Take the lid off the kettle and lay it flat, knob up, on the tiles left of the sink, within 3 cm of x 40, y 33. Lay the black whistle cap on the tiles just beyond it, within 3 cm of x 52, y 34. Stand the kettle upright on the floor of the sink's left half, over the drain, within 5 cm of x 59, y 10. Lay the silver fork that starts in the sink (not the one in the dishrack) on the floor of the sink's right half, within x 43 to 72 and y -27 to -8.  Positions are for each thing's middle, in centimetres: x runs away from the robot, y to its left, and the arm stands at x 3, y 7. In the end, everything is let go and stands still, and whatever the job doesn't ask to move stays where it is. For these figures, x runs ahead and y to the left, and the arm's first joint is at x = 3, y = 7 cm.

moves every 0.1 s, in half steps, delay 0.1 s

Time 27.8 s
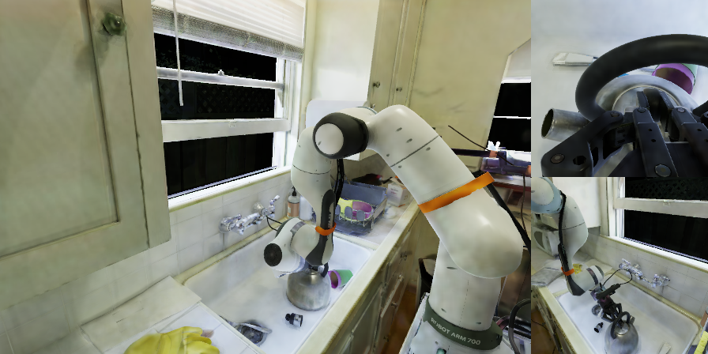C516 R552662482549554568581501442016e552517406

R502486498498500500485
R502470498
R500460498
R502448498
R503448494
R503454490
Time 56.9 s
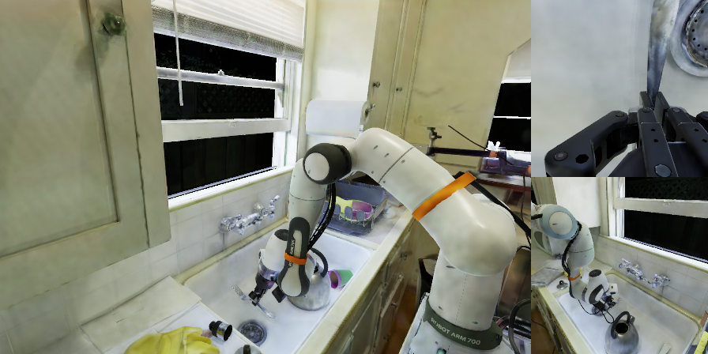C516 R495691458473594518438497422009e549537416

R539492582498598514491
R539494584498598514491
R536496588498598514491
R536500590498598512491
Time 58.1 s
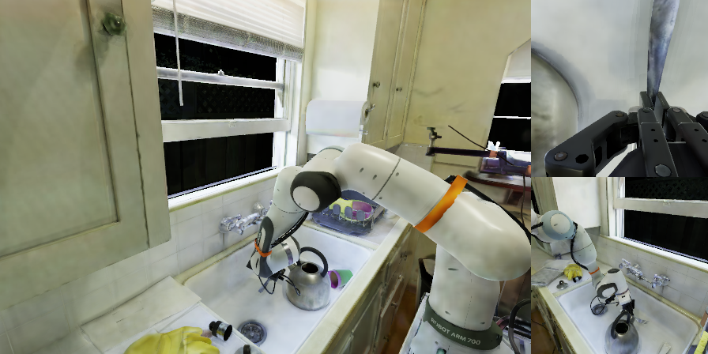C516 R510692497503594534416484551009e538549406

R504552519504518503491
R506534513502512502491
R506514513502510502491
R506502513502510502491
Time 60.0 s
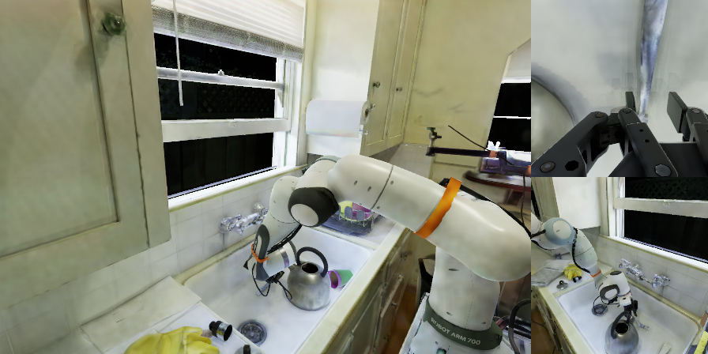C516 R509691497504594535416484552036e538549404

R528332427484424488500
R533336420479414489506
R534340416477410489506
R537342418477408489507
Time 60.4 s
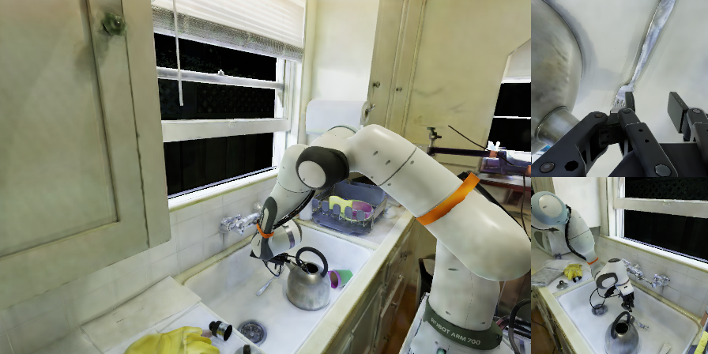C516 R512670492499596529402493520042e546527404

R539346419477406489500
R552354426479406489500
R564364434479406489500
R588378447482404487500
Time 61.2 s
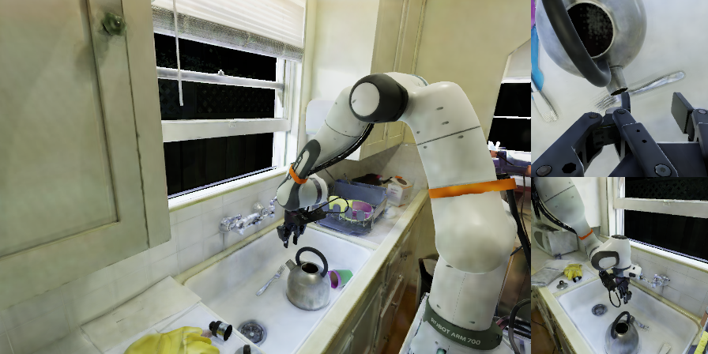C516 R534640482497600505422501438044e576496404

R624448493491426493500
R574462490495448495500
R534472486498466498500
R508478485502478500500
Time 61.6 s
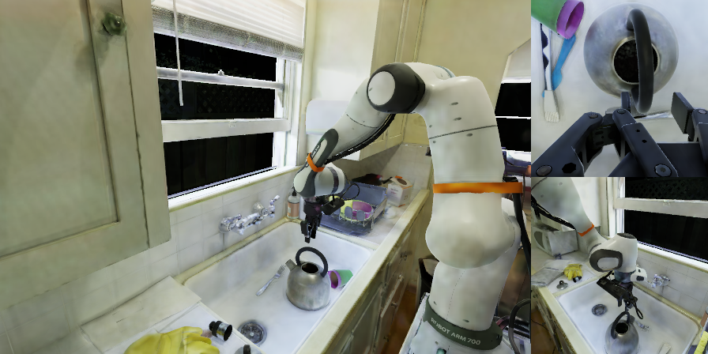C516 R550635483500600499440499420044e584492403

R500482486504484501500
R501482490504486501500
R505482495504492501500
R506486501
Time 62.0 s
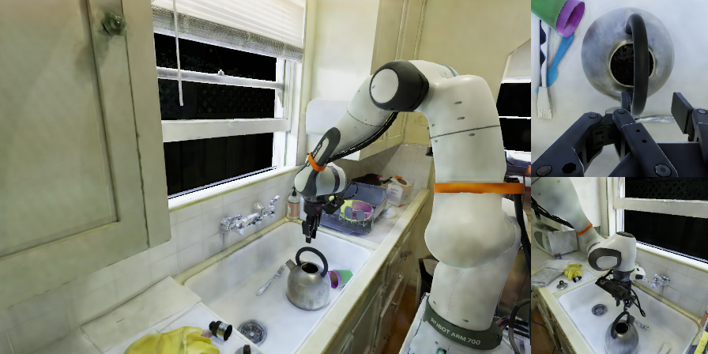C516 R549634481500600499445499417044e585491402

R506492503
hold
R497504504
R495506503
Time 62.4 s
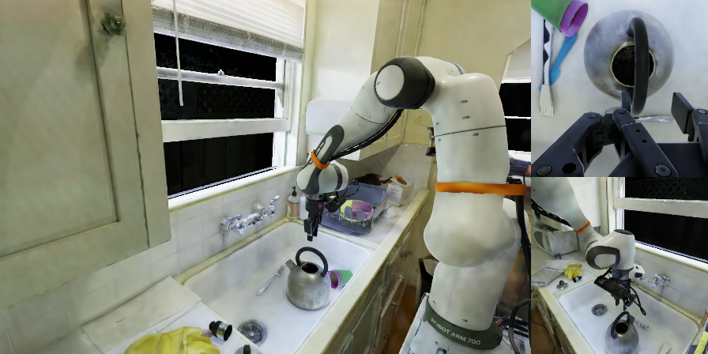C516 R550632480500600500446500416044e587490401

R495506503
R497504506
R497504504
R497504504
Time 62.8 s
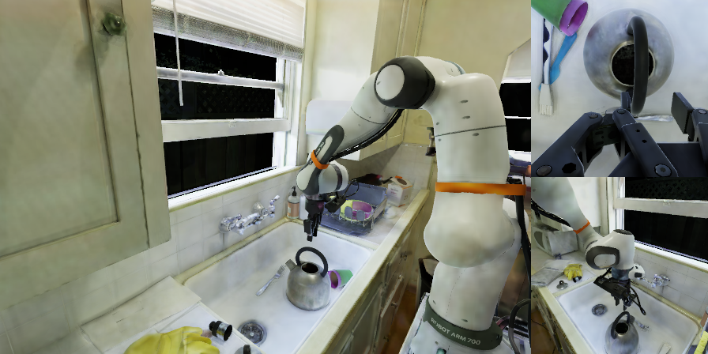C516 R550632481500600500446500416044e587490401

R497504504
R497504504
R500506502
R500504502
R498504502
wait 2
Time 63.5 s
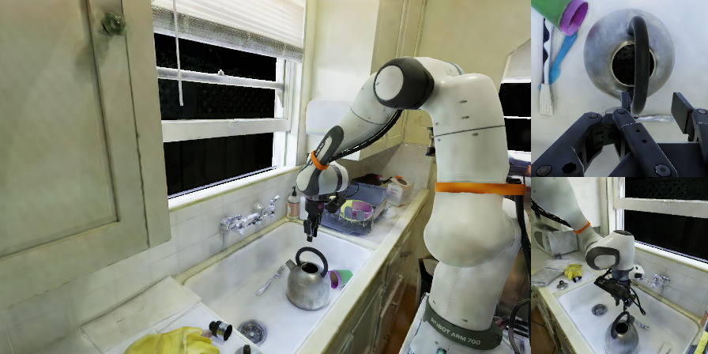C516 R550633481500600500446500416044e587490401

R497498504
R497498504
hold
hold
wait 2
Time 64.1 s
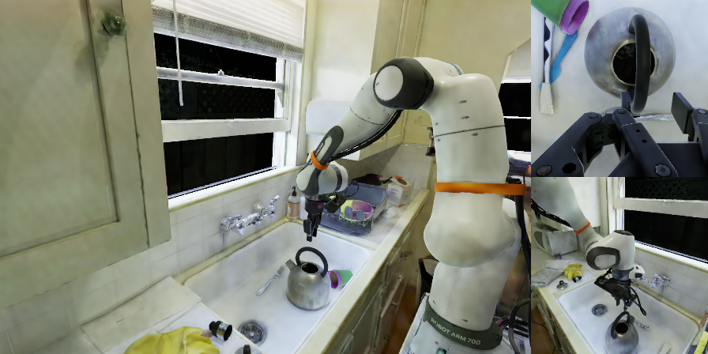C516 R550633481500600500445500416044e586491402

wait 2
R500526500
R500552500
R500574502
R499590504
R495582505
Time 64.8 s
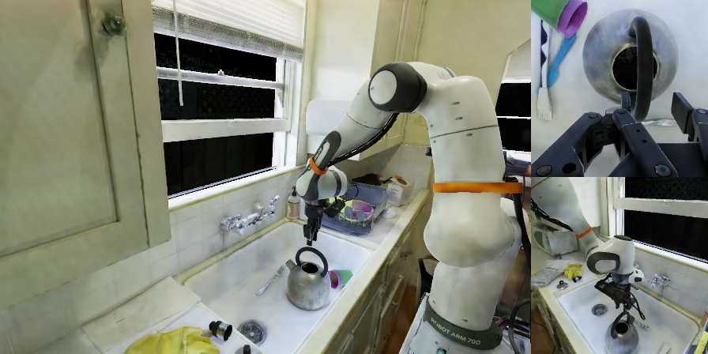C516 R551641481501600500445501416044e584494405

R493568505
R491540507
R489518507
R491502505
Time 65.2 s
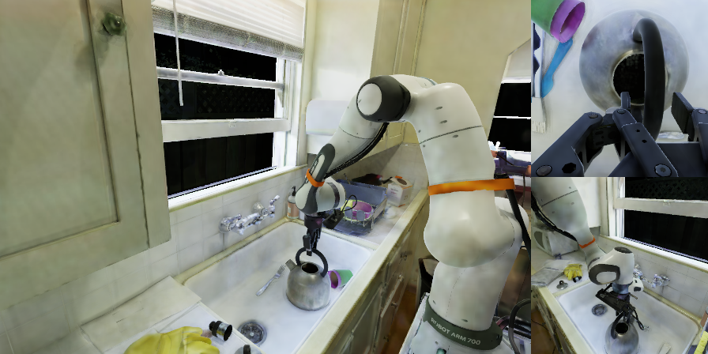C516 R551650481502600500445501416044e581498410

R492496503
R494496499
R494496497
R496496497499500504460
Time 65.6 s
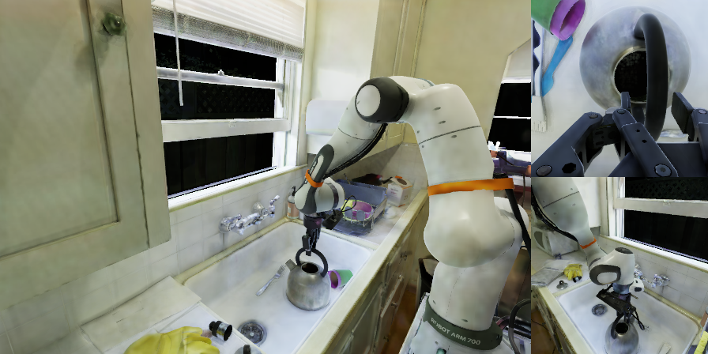C516 R550650482501600500445501417044e581499411

R498496498500498502460
R502496498500498502460
R504496501500498502469
R504496499500498500478
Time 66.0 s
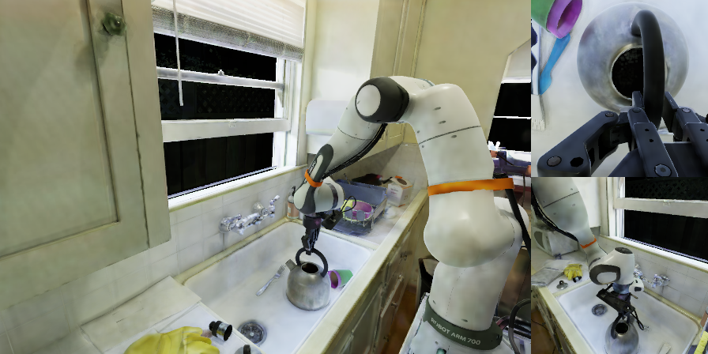C516 R549650482500600500445500417018e581499411

R504496499500498500483
R502468498500498500483
R502440498500498500483
R503414496
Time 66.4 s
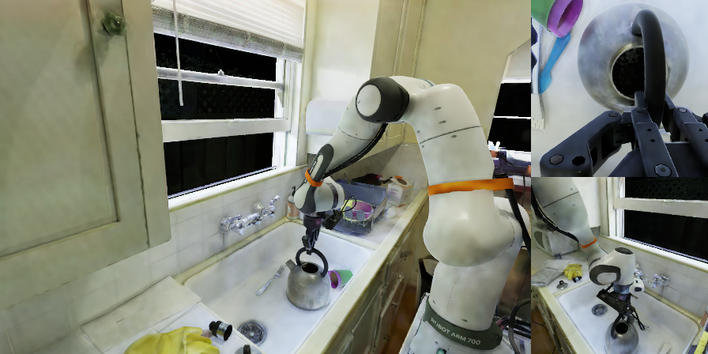C516 R550649482500600500445500416018e582498410

R503392494
R505406493
R509430491
R512456489
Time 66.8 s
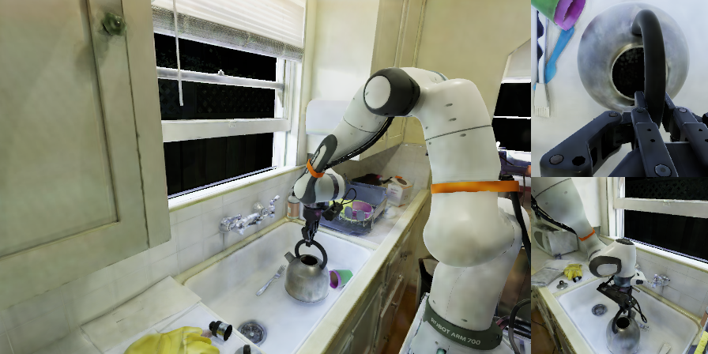C516 R548639483498600501445500416018e584494406

R514474490
R513482492
R510482497
R506482501
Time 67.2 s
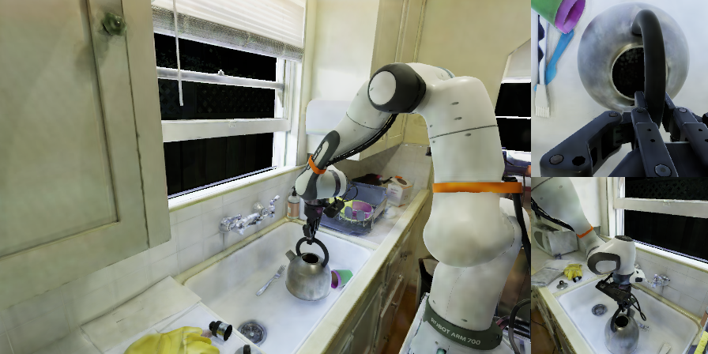C516 R550637481499600500446499416018e585492404

R500486500
R496492499
R496500497
R496504497
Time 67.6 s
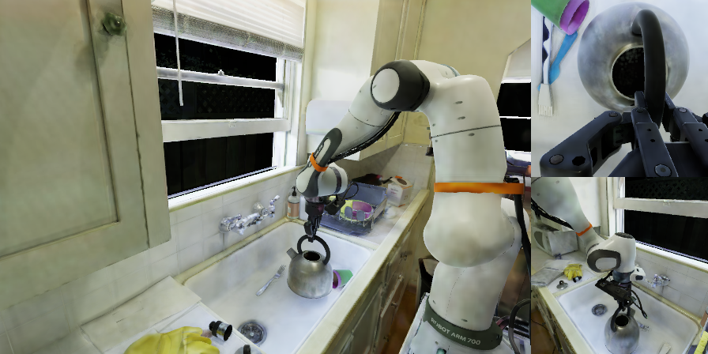C516 R550635481500600500446500416018e586491403

R498506500
R500504502
R499504504
R499502504
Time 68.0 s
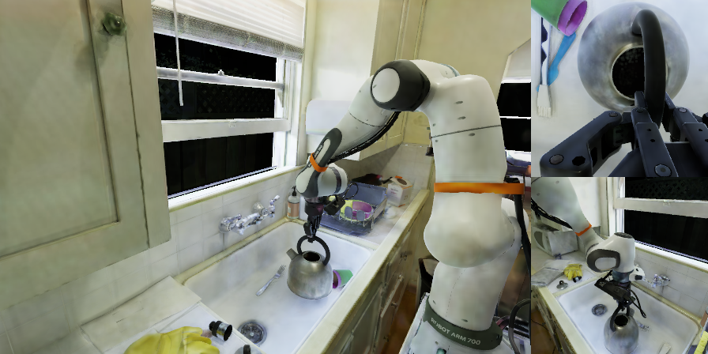C516 R550635481500600500446500416018e586491403

R499502504
R497502504
R497502504
R464500481500498500490
R433498459500496500490
R391494429500492500490
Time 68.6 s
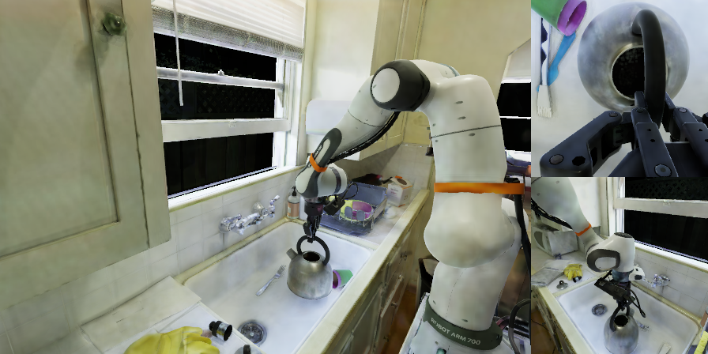C516 R547635480500600500446500416018e584491402

R365490407500490500490
R353486393500490502490
R354482389500490502490
R359478392500490502490
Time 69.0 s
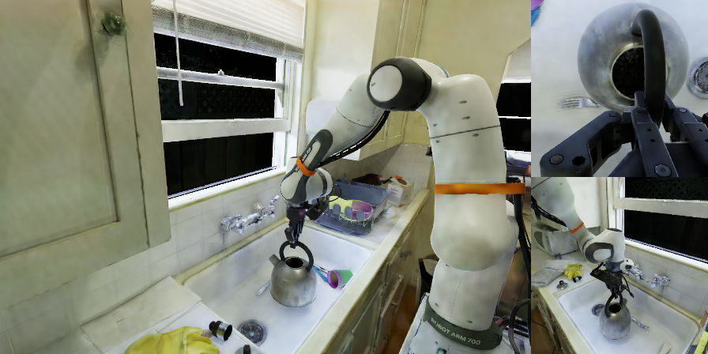C516 R525635465500600500451500413018e579491398

R365478397500490500490
R364478401500490500490
R362480402498490500490
R383516424498492500490
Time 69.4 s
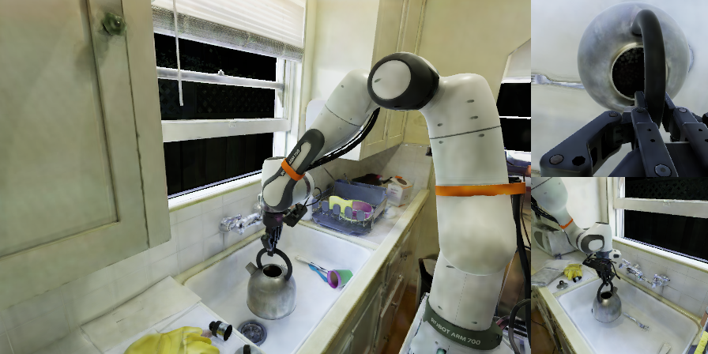C516 R504632448500600501456501410018e573492393

R407554443498494498490
R449592475
R476618499
R486612514
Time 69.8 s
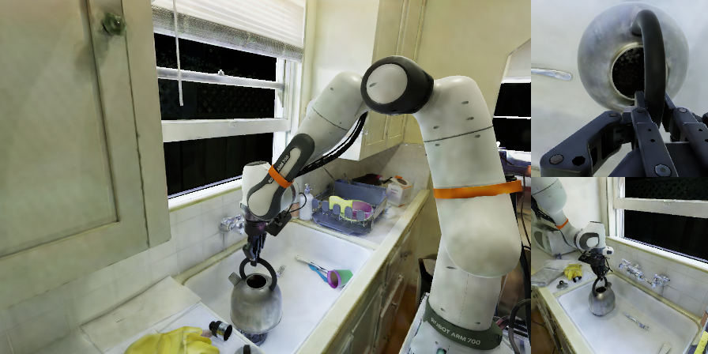C516 R494639439501600500458501409018e567495393

R487598518
R486564516
R484534514
R482514512
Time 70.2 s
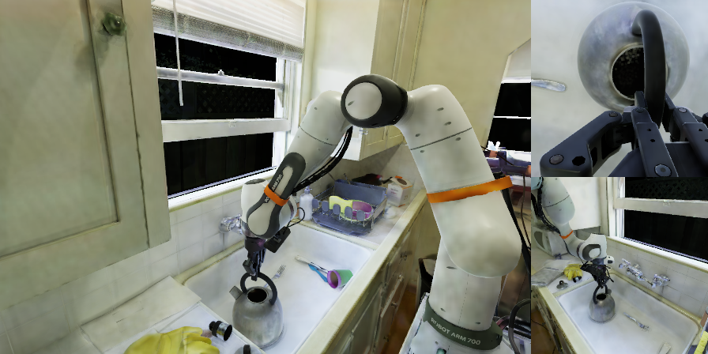C516 R495651440502600500458501409018e561501397

R485506510
R489508509
R491510505
R495510503500500502522
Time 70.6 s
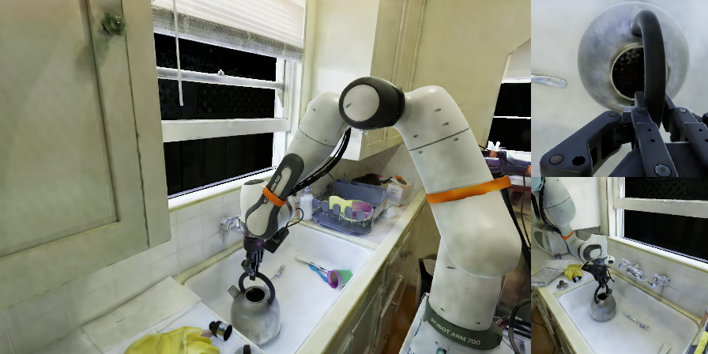C516 R493651441501600501458501409018e561502398

R498506500500500502522
R498504498500500502522
R503506494498500500514
R505508491498500500505
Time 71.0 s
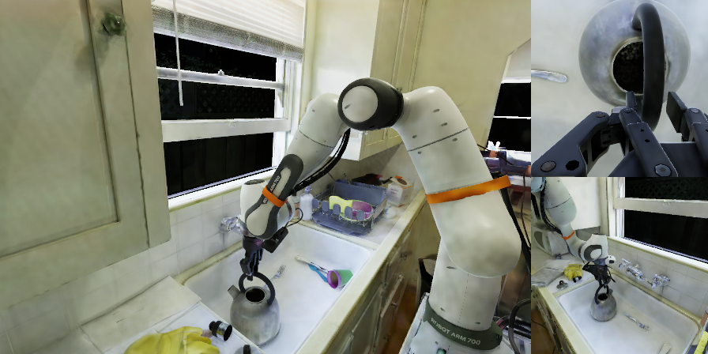C516 R492650443500600501458501409040e560502398

R507508493
R507508493
R507506495
R505502497
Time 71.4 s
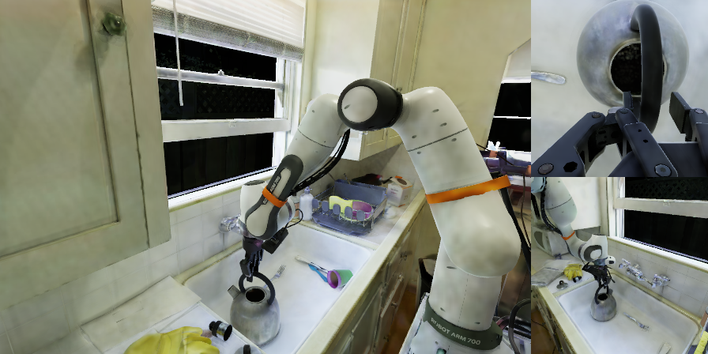C516 R493651442500600500458500409040e560503398

hold
hold
hold
R503458496500500500505
R505416495500500500505
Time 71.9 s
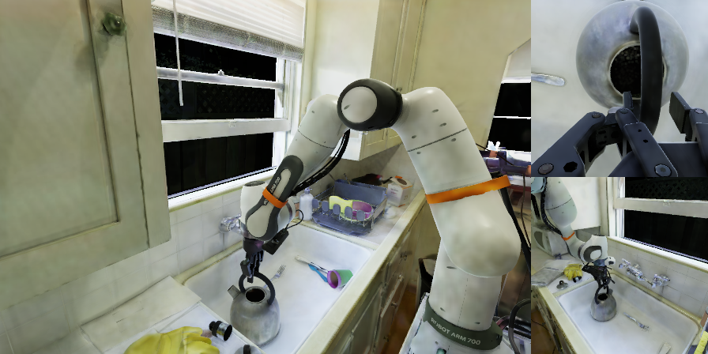C516 R493652442500600501458500409041e562501398

R518364486500500500526
R536324475498500498522
R550320462497500495540
R557332455497500495532
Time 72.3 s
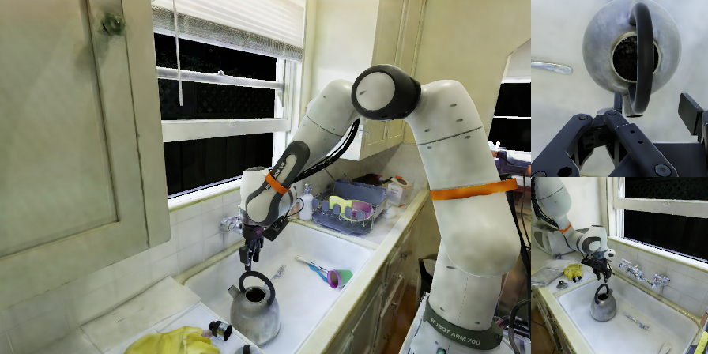C516 R493633442499600502458502409065e569494392

R548388458494500497524
R537438465494500497515
R526476473492500497506
R517494480492500497500
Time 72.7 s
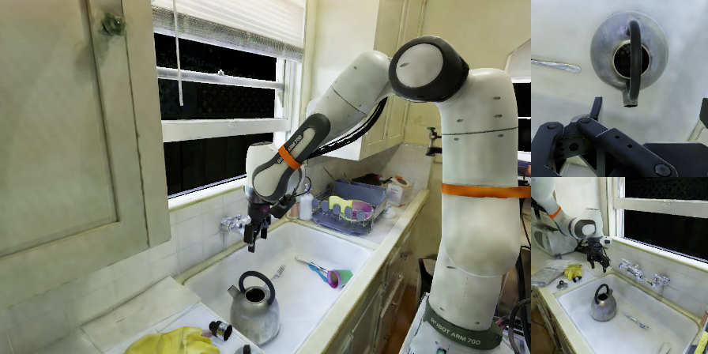C516 R497619439499600503458503409089e579486385

R510498483492500497500
R508494487494500497500
R503492490
R503490494
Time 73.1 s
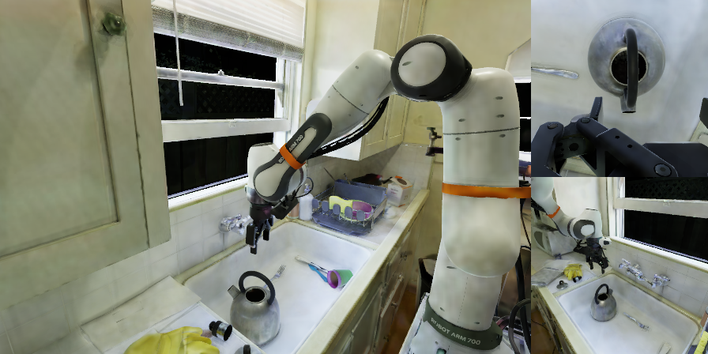C516 R499620437500600501457501410089e579486384

R500490498
R498492500
R498496500
hold
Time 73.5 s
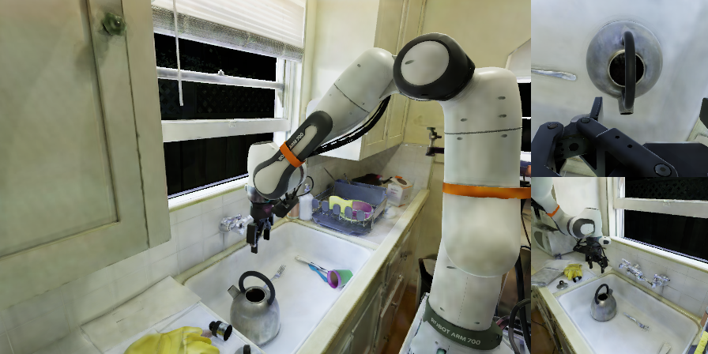C516 R499619437500600500458501409089e580486384

hold
hold
hold
hold
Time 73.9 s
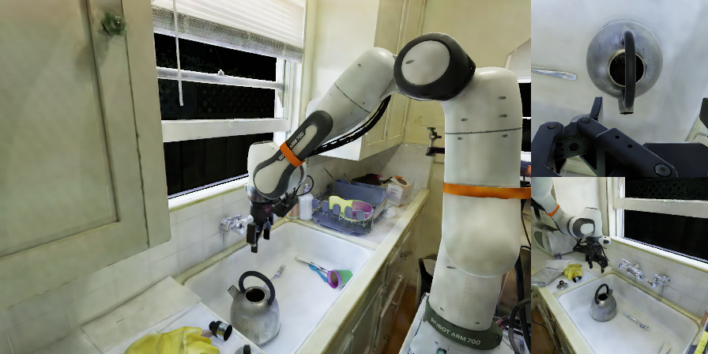C516 R499619437500600500458501409089e580485384

hold
hold
hold
hold
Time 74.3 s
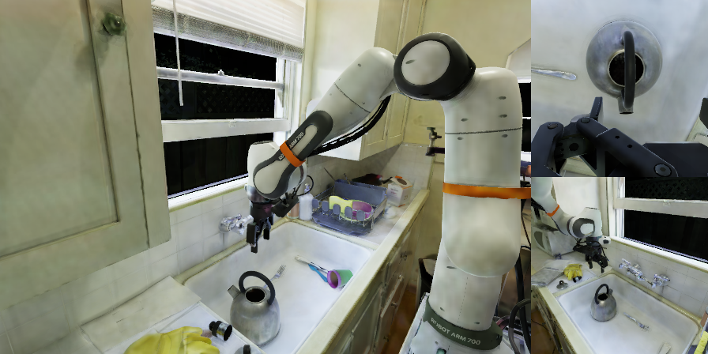C516 R499619437500600500458501409089e580485384

hold
hold
hold
hold
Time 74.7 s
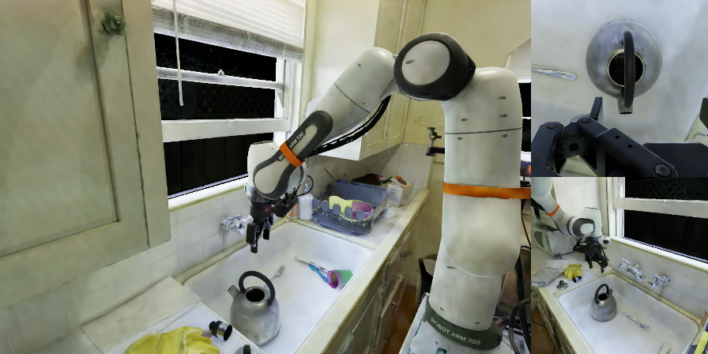C516 R499619436500600500458501409089e580485384

done
